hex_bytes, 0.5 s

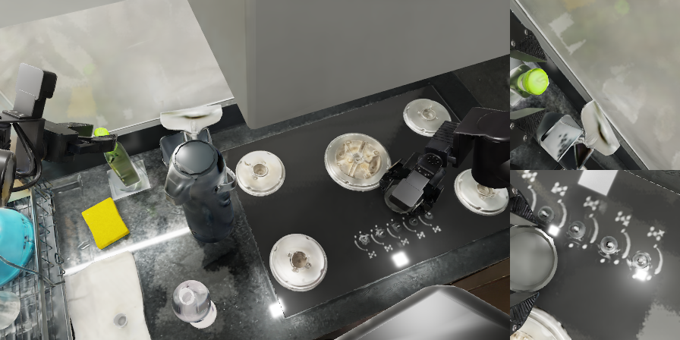R 363 845 372, -1 100 -2, -74 0 68, 78. L -324 646 434, 27 76 60, 92 -1 -40, 57. Camera 861, 0 88 48, 100 0 0

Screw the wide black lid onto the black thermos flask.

9CC8BF54F6D9A47838A218ADA4353C74399F67104C
